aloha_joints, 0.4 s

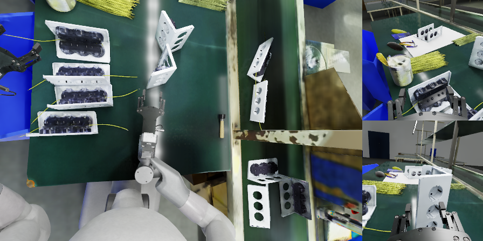R joints 0 19 -58 -105 -1 0 -56, 421 -18 132, 99 7 13, 5 -99 14, 47. L joints 3 13 -30 -126 0 49 -48, 466 312 229, 93 -26 -25, -28 -96 -3, 70. Camera 297 37 701, 9 -28 -96, 13 -95 29
[0.045, 0.219, -0.526, -2.202, -0.001, 0.855, -0.840, 1.00, -0.006, 0.339, -1.017, -1.837, -0.009, -0.004, -0.979, 0.67]

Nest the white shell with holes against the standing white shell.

[0.045, 0.219, -0.526, -2.202, -0.001, 0.855, -0.840, 1.00, 0.084, 0.663, -0.848, -2.056, 0.260, 0.329, -0.569, 0.68]
